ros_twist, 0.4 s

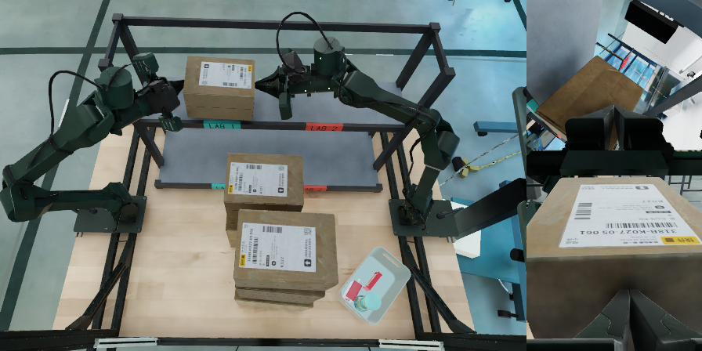R 229 43 384, 6 98 -20, 100 -6 1, 0. L 220 234 400, 74 -63 -25, 50 26 83, 0. Camera -331 45 1028, 43 -2 -90, 0 -100 3

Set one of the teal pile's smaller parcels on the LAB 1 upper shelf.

right_twist: {linear: {x: 0.043, y: 0.023, z: -0.038}, angular: {x: -0.01, y: 0.01, z: -0.02}}
right_gripper: {position: 0.000}
left_twist: {linear: {x: 0.041, y: 0.019, z: -0.034}, angular: {x: 0.01, y: -0.01, z: 0.14}}
left_gripper: {position: 0.000}
